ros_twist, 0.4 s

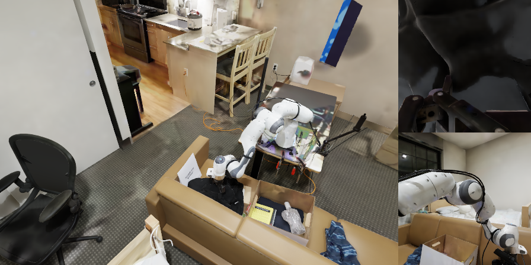R 594 -336 165, 0 0 -100, 50 87 0, 88. Camera 1578 46 1680, -65 -36 -66, -48 87 0

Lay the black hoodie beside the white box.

twist: {linear: {x: -0.001, y: 0.000, z: -0.014}, angular: {x: 0.00, y: 0.00, z: 0.00}}
gripper: {position: 0.088}
